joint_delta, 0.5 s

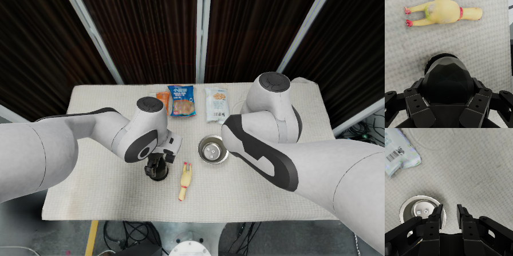R joints -1 8 14 -130 -3 138 -2, 517 -132 153, -1 -1 -100, -47 -88 1, 22. L joints -123 -20 115 -142 26 132 25, 396 176 75, -26 4 -97, -95 16 26, 68. Camera 205 28 878, 41 3 -91, 10 -99 1

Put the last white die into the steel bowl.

R500503500502499500501500 L474480530499527513480460
